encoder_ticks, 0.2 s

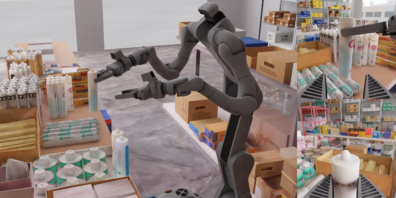R joints -43 -21 -12 -136 38 -57 -14, 656 -38 284, 88 41 -22, 42 -91 -2, 45. L joints 68 25 -8 -144 -23 47 -27, 539 73 223, 74 -62 -26, -64 -77 0, 70. Base. Camera 916 1750 825, -28 -90 -34, -95 30 0
1564,1805,1911,500,2481,1404,1894,45,2816,2329,1962,413,1786,2584,1744,70,0,0,2048

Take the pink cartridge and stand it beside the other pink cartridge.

1551,1764,1905,422,2522,1359,1986,34,2816,2329,1962,413,1786,2584,1744,71,0,0,2048
